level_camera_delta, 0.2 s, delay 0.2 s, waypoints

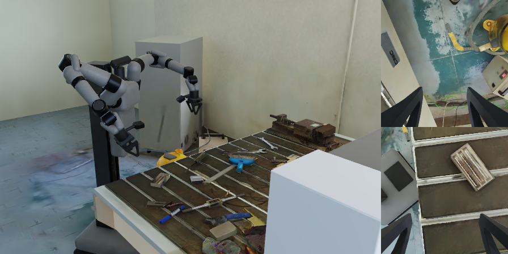R -260 667 1503, 42 87 27, 53 1 -85, 74. L 21 664 2091, 0 100 0, -44 0 90, 48. Base. Camera 822, 0 34 94, 100 0 0

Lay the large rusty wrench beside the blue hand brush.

R500500500500498501501 L500500500500500500501 B520500505
